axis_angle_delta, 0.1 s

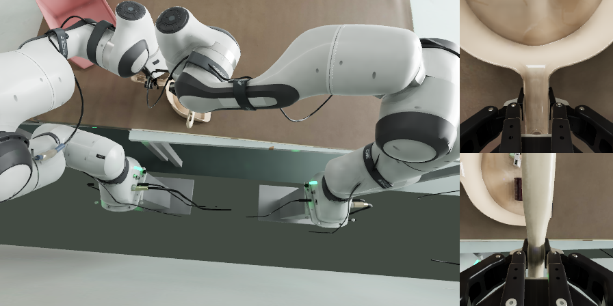R 203 112 164, -1 0 -100, -2 -100 0, 21. L 310 280 70, -1 9 -100, -100 3 1, 29. Camera -163 -24 926, 25 1 -97, 8 -100 1

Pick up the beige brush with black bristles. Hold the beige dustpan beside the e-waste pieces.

right position: -0.2 -0.1 -0.2; rotation: -0.20 -0.98 0.05 0.3; gripper: 0.0
left position: 0.0 0.0 0.0; gripper: 0.0
